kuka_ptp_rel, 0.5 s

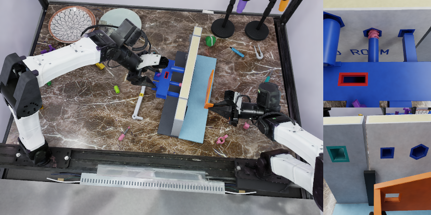R joints 18 62 15 13 -62 -31, 188 -198 136, 15 95 -26, 99 -16 -1, 5. L joints -43 111 92 -42 35 45, 274 11 165, -11 -70 -71, -99 15 1, 59. Camera -156 -26 926, 39 1 -92, 6 -100 2

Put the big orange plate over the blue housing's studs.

R: GRIP(0.0)
L: PTP_REL {A1 -0.71, A2 0.86, A3 1.15, A4 0.24, A5 -0.19, A6 -0.70}
L: GRIP(47.2)
